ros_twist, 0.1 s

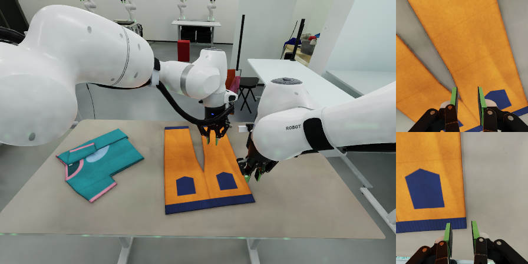R 331 -200 72, 0 0 -100, 16 -99 0, 34. L 496 -72 91, -8 -7 -99, -30 -95 9, 29. Camera -76 6 578, 79 -3 -61, -1 -100 3

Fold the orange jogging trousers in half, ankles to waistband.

right_twist: {linear: {x: -0.003, y: -0.004, z: -0.003}, angular: {x: 0.00, y: 0.03, z: 0.00}}
right_gripper: {position: 0.034}
left_twist: {linear: {x: 0.109, y: -0.082, z: -0.020}, angular: {x: -0.18, y: 0.00, z: 0.46}}
left_gripper: {position: 0.029}
